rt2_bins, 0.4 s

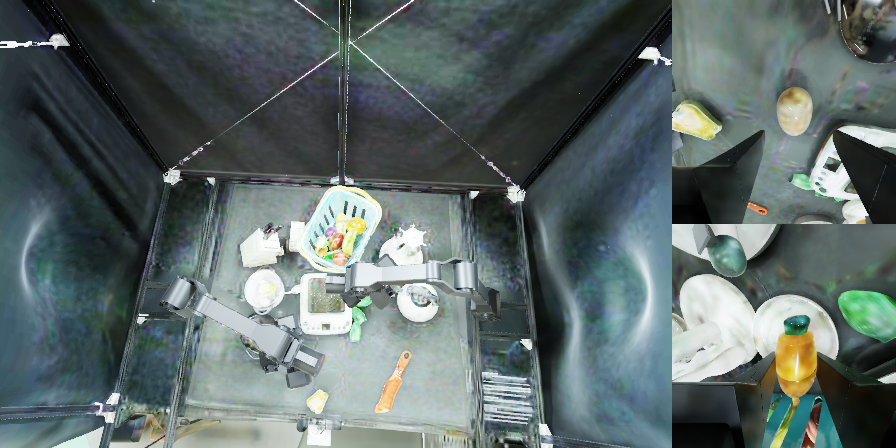R 79 -118 52, 34 -18 -92, -57 74 -35, 29. L -147 86 77, 3 -14 -99, 96 27 0, 62. Camera -264 -28 1331, 38 2 -93, 3 -100 -1

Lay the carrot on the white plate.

0 130 128 114 128 128 126 122 128 128 128 128 128 128 72
